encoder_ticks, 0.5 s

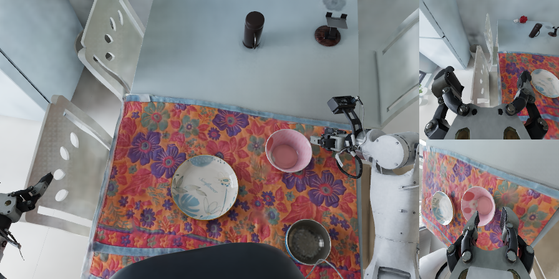R joints -71 -57 108 -90 -34 -13 83, 469 -402 133, 52 37 -77, 11 -92 -36, 48. L joints 84 -85 -122 -126 51 -32 -63, 456 343 312, 92 -26 -29, -26 -97 4, 120. Camera 171 -23 1016, 37 -7 -93, -19 -98 0
1236,1398,3276,1029,1656,1896,2988,48,3008,1075,654,612,2631,1687,1329,120

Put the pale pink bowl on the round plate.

1266,1447,3212,1106,1699,1912,2970,40,3008,1075,654,612,2631,1687,1329,120
